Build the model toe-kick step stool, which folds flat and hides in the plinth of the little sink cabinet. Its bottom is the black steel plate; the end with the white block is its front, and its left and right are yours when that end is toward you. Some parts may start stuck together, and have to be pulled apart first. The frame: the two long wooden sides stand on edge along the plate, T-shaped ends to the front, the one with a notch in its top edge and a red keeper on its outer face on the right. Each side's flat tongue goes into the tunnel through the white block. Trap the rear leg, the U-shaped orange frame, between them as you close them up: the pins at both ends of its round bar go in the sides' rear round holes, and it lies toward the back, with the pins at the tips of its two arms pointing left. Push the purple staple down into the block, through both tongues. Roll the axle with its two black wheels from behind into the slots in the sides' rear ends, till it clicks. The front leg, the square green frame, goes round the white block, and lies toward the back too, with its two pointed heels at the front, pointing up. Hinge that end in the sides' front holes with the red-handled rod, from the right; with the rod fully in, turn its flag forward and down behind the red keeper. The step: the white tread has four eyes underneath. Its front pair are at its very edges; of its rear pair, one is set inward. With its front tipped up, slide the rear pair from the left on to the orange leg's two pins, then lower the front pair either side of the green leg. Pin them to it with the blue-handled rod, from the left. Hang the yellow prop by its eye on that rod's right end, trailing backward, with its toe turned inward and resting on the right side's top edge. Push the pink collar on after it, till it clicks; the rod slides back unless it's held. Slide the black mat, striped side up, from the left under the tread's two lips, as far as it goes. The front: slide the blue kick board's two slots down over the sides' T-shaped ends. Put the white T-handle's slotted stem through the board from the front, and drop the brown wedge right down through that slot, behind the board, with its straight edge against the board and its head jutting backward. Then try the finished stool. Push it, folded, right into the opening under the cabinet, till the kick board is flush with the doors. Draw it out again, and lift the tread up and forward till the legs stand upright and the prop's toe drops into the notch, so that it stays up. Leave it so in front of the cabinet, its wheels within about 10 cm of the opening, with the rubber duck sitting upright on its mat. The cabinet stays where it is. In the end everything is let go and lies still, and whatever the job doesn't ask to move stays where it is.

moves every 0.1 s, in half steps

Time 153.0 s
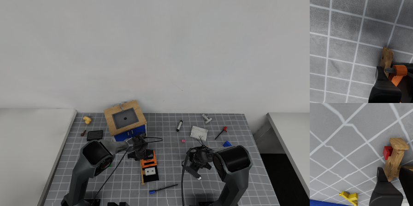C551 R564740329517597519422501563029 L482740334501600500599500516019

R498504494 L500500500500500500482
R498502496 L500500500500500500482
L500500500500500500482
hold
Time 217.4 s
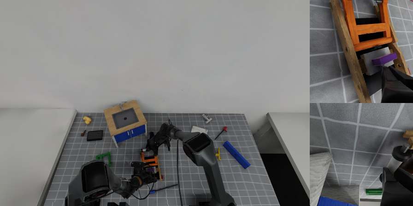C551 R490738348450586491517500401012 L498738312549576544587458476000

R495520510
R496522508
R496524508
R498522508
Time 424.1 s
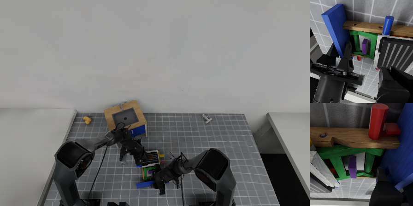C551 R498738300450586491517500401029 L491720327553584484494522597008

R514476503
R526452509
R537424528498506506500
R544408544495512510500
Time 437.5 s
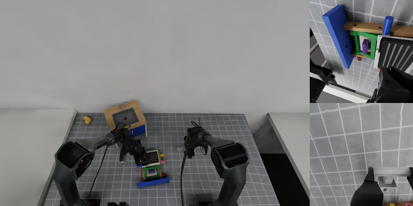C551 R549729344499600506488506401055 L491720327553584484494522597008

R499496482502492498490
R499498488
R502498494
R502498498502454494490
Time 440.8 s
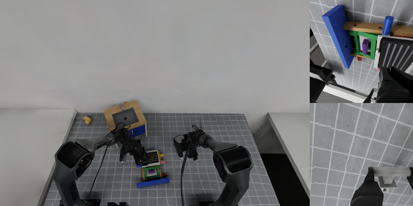C551 R548729341499600510469491595055 L491720327553584484494522597008

R500500500500410492490
R483498477493416488490
R468498456487446487490
R453496438487470489490
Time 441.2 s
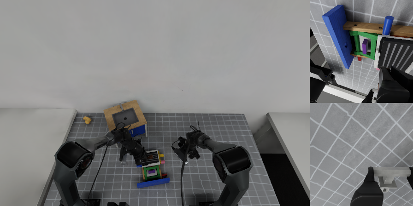C551 R545729338500600508436494576055 L491720327553584484494522597008

R448494428491474488490
R450494426495476488490
R454496422497478488490
R458496420500476490490
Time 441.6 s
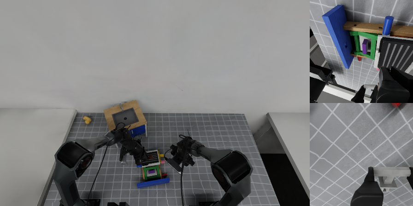C551 R536728327504600507426498567055 L491720327553584484494522597008

R462496420500476490490
R470494419501474490490
R474494417501474490490
R480494419503474490490
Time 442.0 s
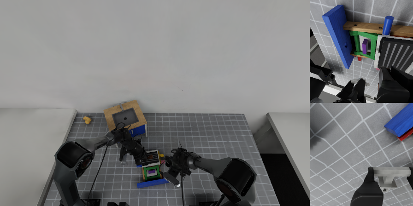C551 R530727313506599509417500555055 L491720327553584484494522597008

R486494417505472490490
R492494414507470490490
R496496426505472490490
R504496426508470492490
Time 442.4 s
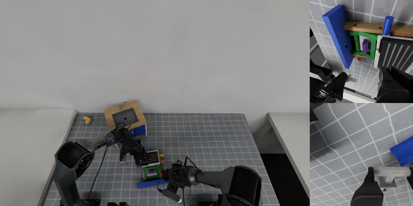C551 R527726300507599514408501540055 L491720327553584484494522597008

R508496421512468493490
R511496439510476494490
R509500449510474496490
R503502450512466497490
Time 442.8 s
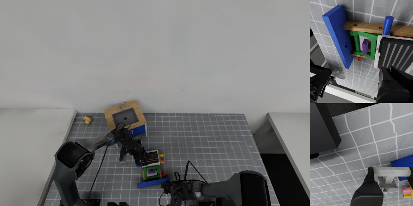C551 R527725289505598520403500525055 L491720327553584484494522597008

R488508453514460499490
R470514461512458501490
R451524478508462502490
R439532489506466502490
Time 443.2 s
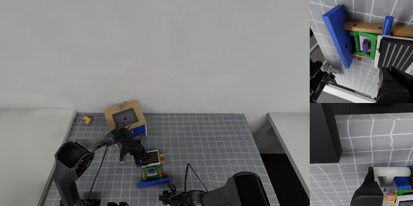C551 R524728284500596527400499503055 L491720327553584484494522597008

R432538495504470500490
R428538496502472502490
R450528497500480500490
R456524496500484500490
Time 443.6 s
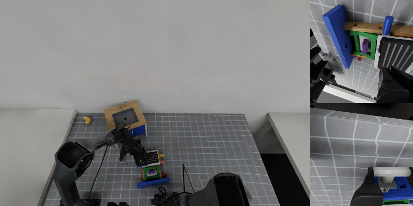C551 R514733283496596526400498491055 L491720327553584484494522597008

R460522498500486500490
R466520500500488500490
R468514500500490500490
R468508502500494498490
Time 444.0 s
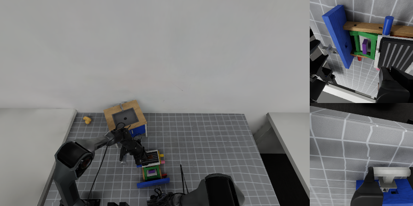C551 R509736283494596526401498486055 L491720327553584484494522597008

R476506501
R480506501
R484506503
R484506503
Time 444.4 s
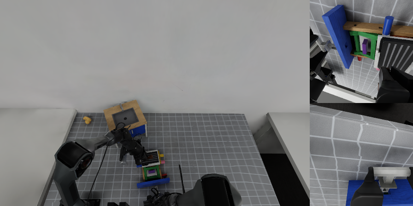C551 R506736282493597525401497484055 L491720327553584484494522597008

R484504503
R484504505
R484506505
R492506504
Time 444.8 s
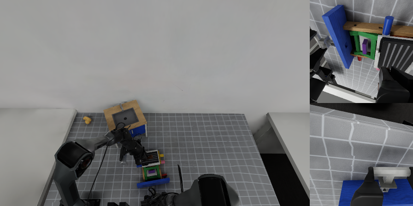C551 R502737282493597525401497484055 L491720327553584484494522597008

R498504504
R502504504
R502504504
R502504504
R502502504
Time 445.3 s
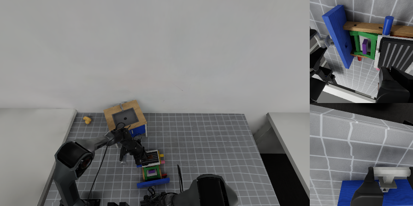C551 R502737283493597525401498484055 L491720327553584484494522597008

R502502504
hold
hold
hold
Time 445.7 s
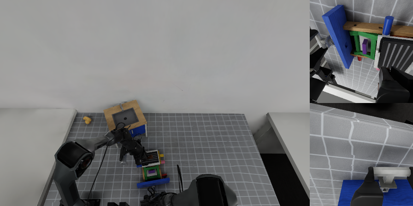C551 R502737283495596526401499484055 L491720327553584484494522597008

hold
R502500502
R502500506
R502500508
R504500510
R502500506
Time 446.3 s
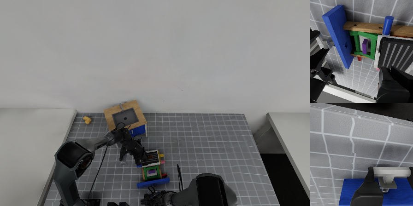C551 R503737285495596526401499485055 L491720327553584484494522597008

hold
hold
hold
hold
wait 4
